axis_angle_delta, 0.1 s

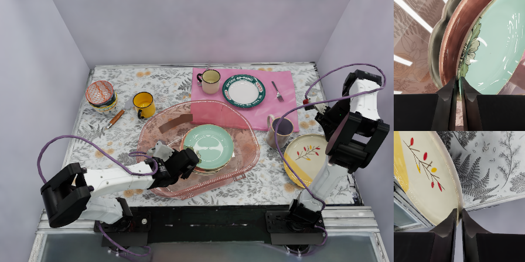R 279 -446 123, -12 26 -96, 81 -53 -24, 4. L 202 54 70, 65 -18 -73, 57 -51 64, 3. Camera -186 20 958, 51 2 -86, 0 -100 -2

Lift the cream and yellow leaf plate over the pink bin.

right position: -1.0 0.5 0.0; rotation: 0.34 0.94 0.00 3.2; gripper: 0.0
left position: 0.0 0.2 0.0; rotation: 0.72 -0.38 0.58 0.7; gripper: 0.0
